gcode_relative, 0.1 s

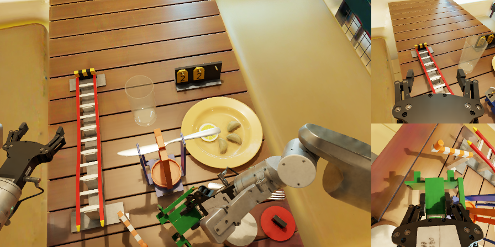R 269 34 135, -8 72 -69, 79 47 39, 30. L 466 311 237, 91 -29 -29, -30 -95 1, 70. Camera 113 78 809, 49 -9 -87, -18 -98 0

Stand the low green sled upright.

T1 G91 G1 X-2.9 Y-3.2 Z-1.7 A0.0 B-5.8 C5.3 S19.5
